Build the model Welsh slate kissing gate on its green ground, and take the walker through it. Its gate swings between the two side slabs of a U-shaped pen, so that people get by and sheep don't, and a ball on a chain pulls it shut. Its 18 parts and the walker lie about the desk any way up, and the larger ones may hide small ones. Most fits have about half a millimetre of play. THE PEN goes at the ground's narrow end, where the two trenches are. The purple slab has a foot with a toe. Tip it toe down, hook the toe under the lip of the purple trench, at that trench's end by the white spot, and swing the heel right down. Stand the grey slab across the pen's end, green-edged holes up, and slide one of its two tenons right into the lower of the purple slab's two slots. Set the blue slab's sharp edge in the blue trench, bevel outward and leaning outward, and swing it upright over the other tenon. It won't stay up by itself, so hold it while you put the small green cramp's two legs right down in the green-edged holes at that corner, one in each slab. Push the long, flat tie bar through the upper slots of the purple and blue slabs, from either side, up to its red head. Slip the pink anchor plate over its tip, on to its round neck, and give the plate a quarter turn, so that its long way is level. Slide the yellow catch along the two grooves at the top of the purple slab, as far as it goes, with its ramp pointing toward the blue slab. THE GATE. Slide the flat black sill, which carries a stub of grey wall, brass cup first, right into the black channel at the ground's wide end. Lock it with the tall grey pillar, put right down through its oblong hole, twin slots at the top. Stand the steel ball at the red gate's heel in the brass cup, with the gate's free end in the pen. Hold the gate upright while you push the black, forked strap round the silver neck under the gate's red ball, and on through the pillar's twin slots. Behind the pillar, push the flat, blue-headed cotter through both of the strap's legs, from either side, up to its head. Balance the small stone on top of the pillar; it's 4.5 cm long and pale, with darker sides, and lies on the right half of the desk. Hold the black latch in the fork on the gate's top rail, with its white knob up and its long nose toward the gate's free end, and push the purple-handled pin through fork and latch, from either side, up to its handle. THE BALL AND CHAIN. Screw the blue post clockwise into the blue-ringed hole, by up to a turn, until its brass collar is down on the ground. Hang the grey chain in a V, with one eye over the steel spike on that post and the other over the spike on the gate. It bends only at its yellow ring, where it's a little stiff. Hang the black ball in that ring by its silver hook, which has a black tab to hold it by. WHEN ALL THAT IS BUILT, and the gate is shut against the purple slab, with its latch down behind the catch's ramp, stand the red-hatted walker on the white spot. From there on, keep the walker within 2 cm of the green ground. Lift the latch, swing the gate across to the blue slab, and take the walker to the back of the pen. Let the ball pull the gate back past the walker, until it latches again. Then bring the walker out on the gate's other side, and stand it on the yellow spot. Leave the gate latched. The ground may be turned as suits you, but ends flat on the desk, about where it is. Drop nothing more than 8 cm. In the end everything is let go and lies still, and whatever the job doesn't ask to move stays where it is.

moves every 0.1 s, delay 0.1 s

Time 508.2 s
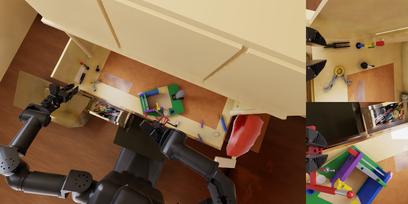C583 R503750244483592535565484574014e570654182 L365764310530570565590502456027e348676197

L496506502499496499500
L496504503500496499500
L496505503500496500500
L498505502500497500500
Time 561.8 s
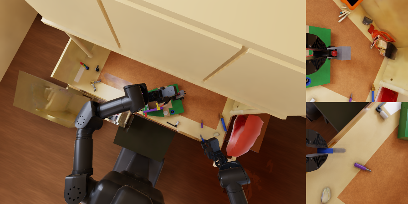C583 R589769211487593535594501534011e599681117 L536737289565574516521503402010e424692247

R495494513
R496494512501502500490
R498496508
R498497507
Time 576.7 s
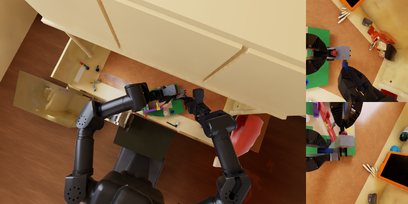C583 R554738283481586547597510521011e579667178 L537736291565574517523502403010e426691247

L501501498
L501500498
L501500498
L501501498
L501501498
L501500498
L501500498
L501501498
L501500498
R500500499 L501500498
R500500498 L501501498
R500500497 L501500498
R501500497 L501500498
R501500498 L501500498
L501500498
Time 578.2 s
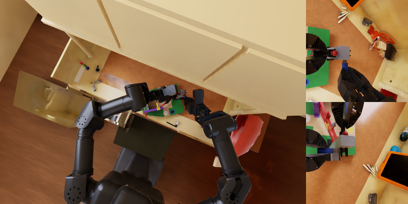C583 R555738282481586548597510521011e580667178 L537736291565574517523502403010e426691247

R500500500
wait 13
R500500500499499500490
hold
R500500500499500499490
R500500500498500499490
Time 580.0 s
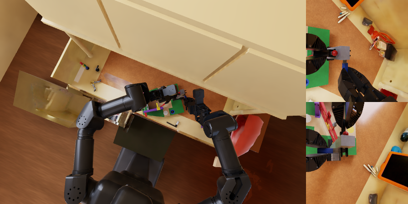C583 R555738282481586547597510522011e579666178 L537736291565574517523502403010e426691247

R500500501
R500500502
R500500502 L501500498
R499500503 L501500498
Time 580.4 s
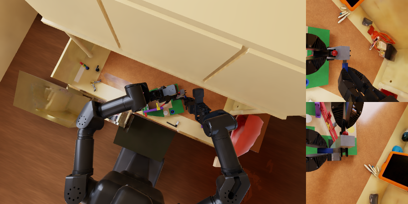C583 R555738282481587545597510522011e578666179 L537736291565574517523502403010e426691247

R499500503 L501500498
R499500504 L501500498
R499500504 L501500498
R500500502 L501500498
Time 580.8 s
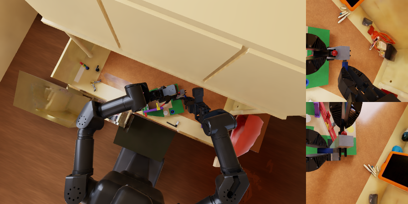C583 R554738283481587545597509522011e577666180 L537736291565574517523502403010e426691247

R500500501 L501500498
L501500498
L501500498
L501500498
L501500498
L501500498
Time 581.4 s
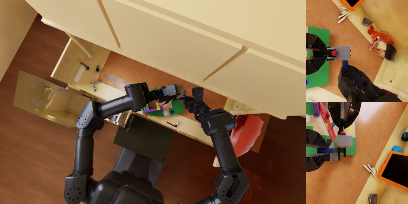C583 R554738283481587545597509522011e577666181 L537736291565574517523502403010e426691247

L501500498
L501500498
L501500498
L501500498
L501500498
L501500498
R500500501 L501500498
R499500502500499499490 L501500498
R499500503 L501500498
R499500503 L501500498
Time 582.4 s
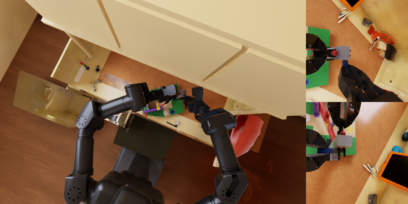C583 R554738284482587545597509522011e576666181 L537736291565574517523502403010e426691247

R500500502 L501500498
R500500502 L501500498
R499500503 L501500498
R499500502 L501500498
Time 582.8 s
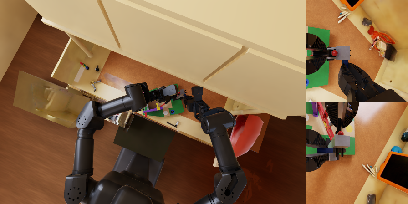C583 R554738285482587545597508523011e575666182 L537736291565574517523502403010e426691247

R499500502 L501500498
R500500502 L501500498
R500500503 L501500498
R500500502 L501500498
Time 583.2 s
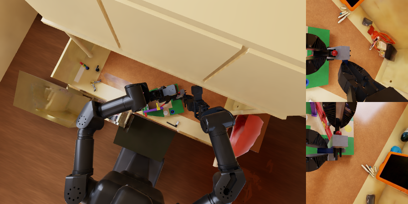C583 R554738286482587545597509523011e574666183 L537736291565574517523502403010e426691247

L501500498
L501500498
L501500498
L501500498
L501500498
L501500498
L501500498
L501500498
L501500498
L501500498
L501500498
L501500498
L501500498
R500500501500500499514 L501500498
R500500501500500499510 L501500498
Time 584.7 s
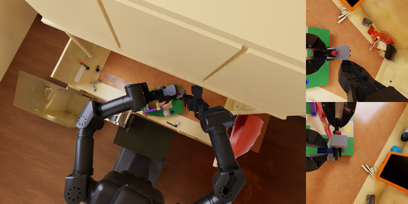C583 R554738286482588545597508523012e574666183 L537736291565574517523502403010e426691247

R500499500500500500508 L501500498
L501500498
L501500498
L501500498
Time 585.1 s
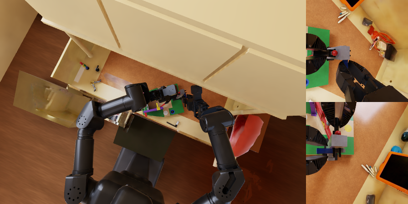C583 R554739286482588545597508523020e574666183 L537736291565574517523502403010e426691247

L501500498
L501500498
L501500498
L501500498
L501500498
L501500498
L501500498
L501500498
L501500498
L501500498
L501500498
L501500498
L501500498
L501500498
R500495497 L501500498
R501490495 L501500498
R501490496 L501500498
R500491495
R500490493
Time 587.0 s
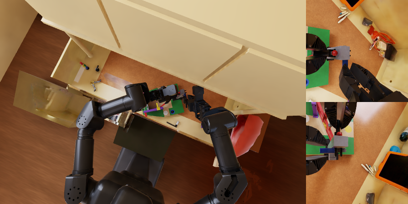C583 R554735284482588545597509522020e575664182 L537736291565574517523502403010e426691247

R500489494 L501500498
R499494497
R499499499
hold
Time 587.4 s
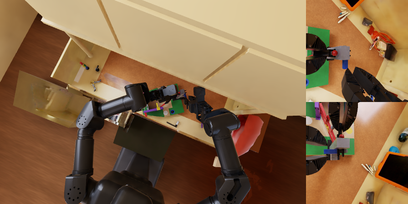C583 R555732283482588545597508522020e576662180 L537736291565574517523502403010e426691247

L501500498
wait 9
L499500498
L498500498
L498500499
L496500501
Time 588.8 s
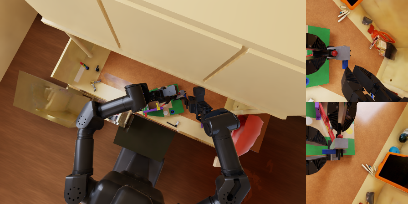C583 R554732283482588545597508523020e576662180 L537737290565574516522502402010e425692247

L495500502
L495500503
L496500503
L496500503
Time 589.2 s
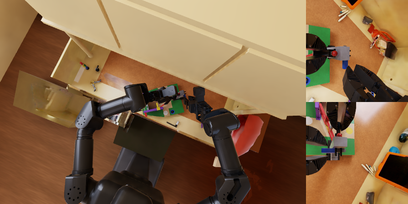C583 R554732283482588545597508523020e576662180 L537737289565574516522502402010e425692247

L497500504
L497500504
L498500503
L498500502
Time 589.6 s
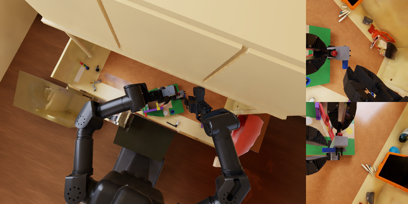C583 R554732283482588545597508523020e576662180 L536737289565574516522502402010e424692247

L499500501
L499500501
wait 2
L499500501500499500514
L499500501500499500511
L500499500500500500509
L501500498
hold
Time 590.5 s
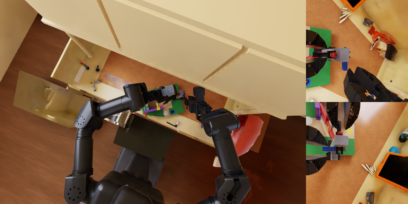C583 R554732283482588545597508523020e576662180 L535736290565574517523502403019e424692247

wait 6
R499503496501497499500 L496496499
R498505493501493498500 L492492498
R497504494501494499500 L492491501
R497505493501495499500 L494492501
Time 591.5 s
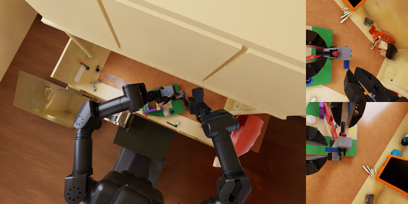C583 R554733281481588544596506528020e577663178 L534735289565575517523502403020e423691247

R497506490502493499500 L495493499
R496508489502492499500 L495493500
R496509489501493499500 L495492500
R496508489501494499500 L494493500
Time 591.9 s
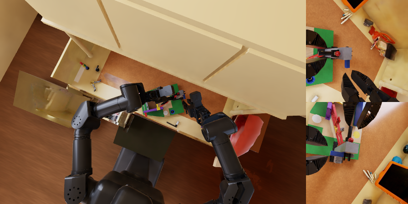C583 R553736277479587545593503537020e581663175 L532733289565575516523502403020e421690248

R496508489501494500500 L497495501
R496509488501495500500 L499498501
R496510488501495499500
R496509488501495499500
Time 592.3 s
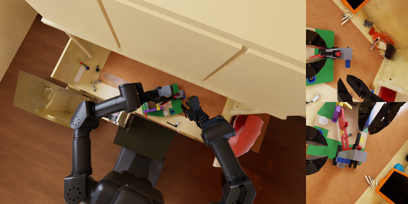C583 R552739273477586544589501545020e584665171 L531731289565574517523502403020e420690248

R496509488500495500500
R496509488500495500500
R496509488501495499500
R497507491501497500500
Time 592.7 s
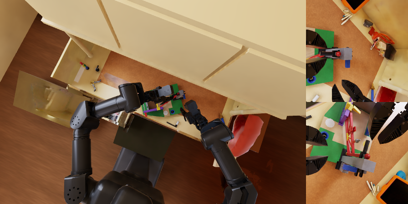C583 R551743268475586544586499551020e587666168 L531731289565574517523502403020e420690248

R497507490500497500500
R497507489500496500500
R496508488501496500500
R497509488501496499500
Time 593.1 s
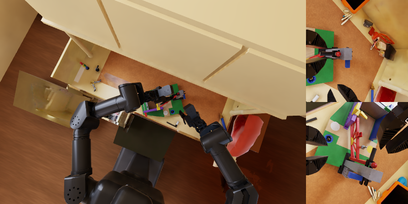C583 R549746264473586543583498556020e589667165 L531731289565574517523502403020e420690248

R497509487500496499500
R496508487500496500500
R496508488501496500500
R496508489501496500500
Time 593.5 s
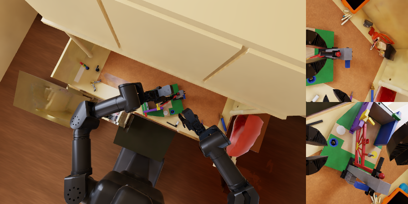C583 R548749259472586543580496560020e591668161 L531731289565574517523502403020e420690248

R496508488500496500500
R497508488500496500500
R497508487501495500500
R497509487501495499500
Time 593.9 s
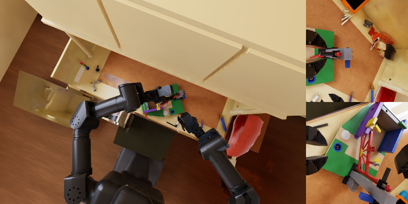C583 R547752255470586542576494565020e593670158 L531731289565574517523502403020e420690248

R496509487500496499500
R495508487500496500500
R496508487501496500500
R497508488501496500500
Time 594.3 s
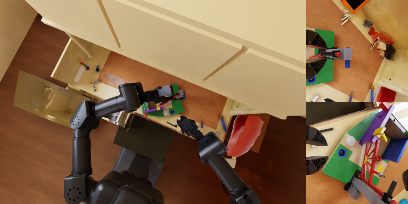C583 R546755250469586541571492570020e595671154 L531731289565574517523502403020e420690248

R497508488501495500500
R497508488501495499500
R496509487500495499500
R495508487500494500500
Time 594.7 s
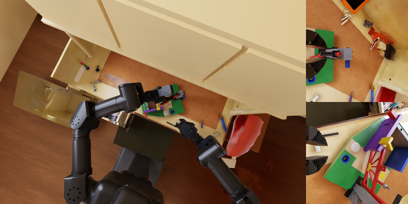C583 R545758245468586540566490574020e596673151 L531731289565574517523502403020e420690248

R496508488501495500500
R497508489501496499500
R497507489500496499500
R498504493
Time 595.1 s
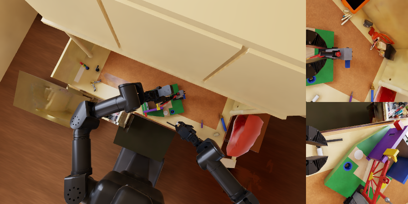C583 R544761241466586539560488579020e597674148 L531731289565574517523502403020e420690248

R498504495500497500500
R497505495501495500500
R497507494501495500500
R498506494501496500500
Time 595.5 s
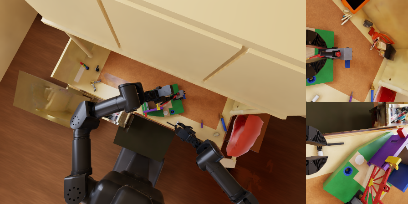C583 R543763239465586538556487582020e597674147 L531731289565574517523502403020e420690248

R498505495500496500500
R498505495500497500500
R498505496500497499500
R498504496500497499500
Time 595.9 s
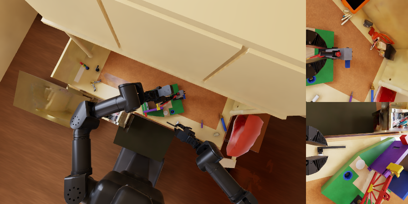C583 R543765237464586537551485585020e598675146 L531731289565574517523502403020e420690248

R498502498
R497502499
R497503499
R497504500500499501500e501505500
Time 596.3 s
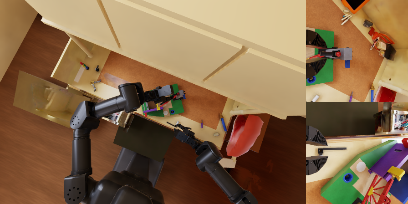C583 R542766236464586536549485586020e598676146 L531731289565574517523502403020e420690248

R498503500
R499502500501499500500
R500502501
R499503500
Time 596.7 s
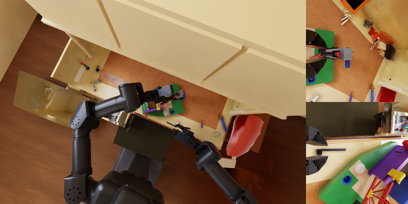C583 R542768236463586536548484586020e598677146 L531731289565574517523502403020e420690248

R499503500
R499502501
R499502501500499500500
R499503501
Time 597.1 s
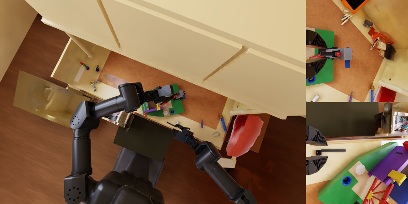C583 R541768236463585536547484587020e598677146 L531731289565574517523502403020e420690248

R499503500
R499503500
R499503501500499500500
R499502501
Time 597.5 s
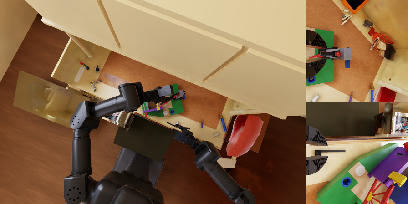C583 R541769236462585536547484587020e598678147 L531731289565574517523502403020e420690248

hold
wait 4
R498504502
R497507504
R496508504
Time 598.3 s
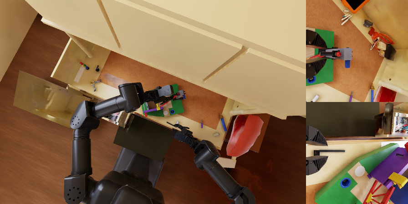C583 R540771237462586535546484587020e597678148 L531731289565574517523502403020e420690248

R496508504
R496507503
R498505503
R498504503
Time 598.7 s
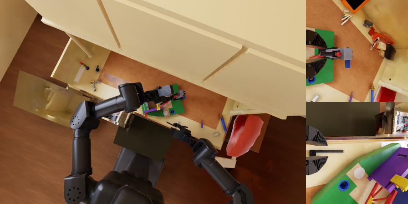C583 R538774238462586535546484587020e596679151 L531731289565574517523502403020e420690248

R498504503
R497504503
R498503503
R498503502
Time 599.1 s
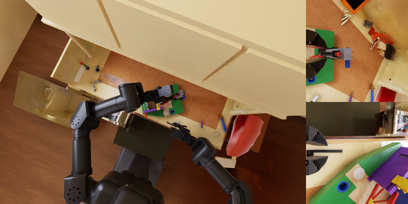C583 R538776239462586535546484587020e596680153 L531731289565574517523502403020e420690248

R499503502
R498503502
R499502502
R499501502
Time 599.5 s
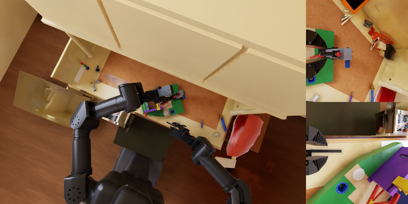C583 R537777239462586535546484587020e596681154 L531731289565574517523502403020e420690248

R499501502
R499502502
R499502502
R499502502
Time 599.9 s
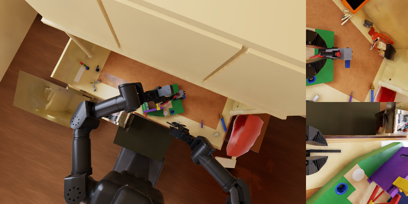C583 R537778240462586535546484587020e595681155 L531731289565574517523502403020e420690248

R499501502
R499501502
R499502502
R499502501
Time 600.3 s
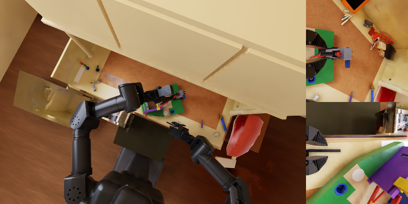C583 R536779240462586535546484587020e595682156 L531731289565574517523502403020e420690248

R499502501
R499501502
R499500501500500499479
R500499501500500499479
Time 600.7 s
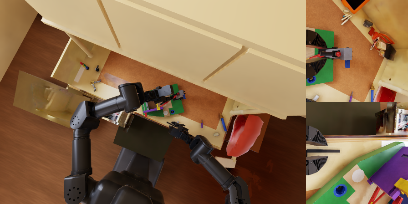C583 R536780241462586535546484587017e595682156 L531731289565574517523502403020e420690248

R500499501500500500487
R500499501500500500494
R500499500500500500494
R500499501500500500494
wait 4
R500494500
R500488500
